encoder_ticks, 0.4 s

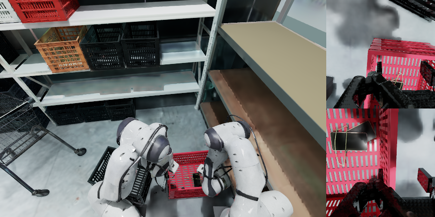R joints 18 56 -4 -152 -12 203 -71, 256 -219 324, -9 0 -100, -99 -10 9, 58. L joints -36 29 1 -155 2 181 38, 295 93 445, -3 3 -100, 97 22 -2, 64. Camera -129 78 1607, 68 3 -73, 3 -100 -1
2257,2685,2000,324,1910,4363,1240,58,1638,2373,2057,288,2066,4105,2483,64

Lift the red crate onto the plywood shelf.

2257,2685,2000,324,1910,4363,1240,58,1575,2491,2046,341,2057,4180,2447,64
